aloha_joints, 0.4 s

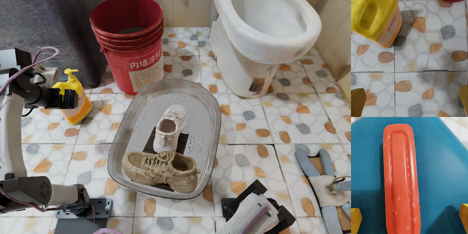R joints 127 115 140 -83 0 0, -273 56 311, -32 43 -85, 80 60 0, 93. L joints 12 77 97 -82 5 10, 277 355 306, 48 1 -87, 1 -100 0, 94. Camera -159 -40 856, 56 1 -83, 0 -100 -1
[0.213, 1.340, 1.700, -1.434, 0.094, 0.183, 1.00, 2.209, 2.007, 2.442, -1.443, 0.000, 0.000, 0.99]

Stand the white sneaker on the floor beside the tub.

[0.213, 1.340, 1.700, -1.434, 0.094, 0.183, 1.00, 2.116, 1.800, 2.296, -1.422, 0.059, 0.076, 1.00]
